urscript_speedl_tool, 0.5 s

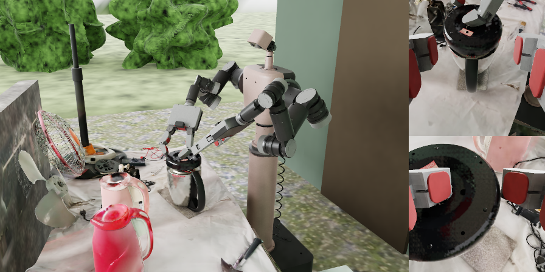R -147 686 1603, -27 71 -65, -92 0 39, 37. L 6 593 1491, -49 64 58, 77 0 64, 106. Camera 930, 0 34 94, 100 0 0

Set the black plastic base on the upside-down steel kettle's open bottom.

speedl(in_tool([-0.005, 0.000, 0.006, 0.00, 0.00, 0.00]), a=5) # right
rq_move(214) # right
speedl(in_tool([0.000, 0.000, 0.000, 0.00, 0.00, 0.00]), a=5) # left
rq_move(0) # left
